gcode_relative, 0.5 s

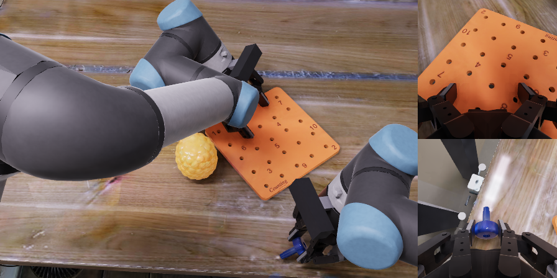R 334 -165 54, -12 33 -94, 94 34 0, 32. L 625 -92 22, -23 -57 -79, -93 37 0, 85. Camera 6 -17 881, 55 2 -84, 4 -100 0

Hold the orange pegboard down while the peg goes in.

T1 G91 G1 X0.5 Y-0.5 Z21.2 A-8.3 B-3.3 C12.0 S0.5
